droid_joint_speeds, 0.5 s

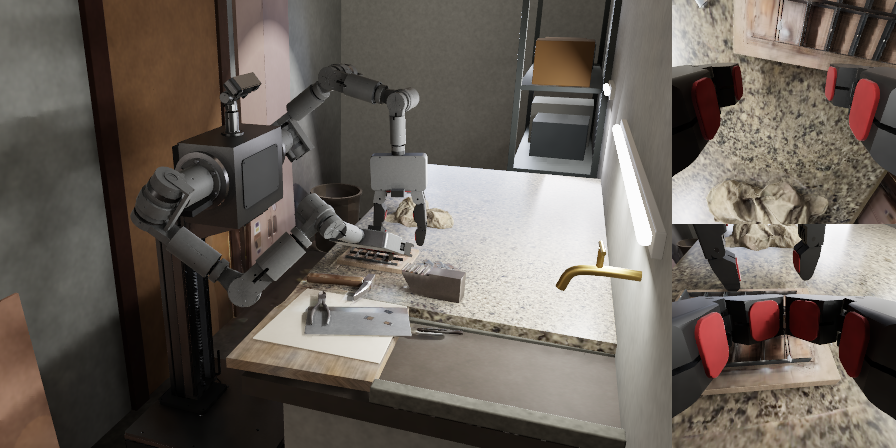R joints 144 -97 59 80 63 -75 147, 486 106 47, 15 88 -45, 99 -14 4, 1. L joints 143 -98 -98 -48 3 -76 -108, 477 223 35, 6 1 -100, -100 -7 -6, 106. Camera 936 -1679 798, -32 88 -34, 94 34 0

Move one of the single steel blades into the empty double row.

[-0.08, 0.05, 0.01, 0.00, 0.08, 0.09, -0.11, 1.00, 0.00, 0.00, 0.00, 0.00, 0.00, 0.00, 0.00, 0.00]
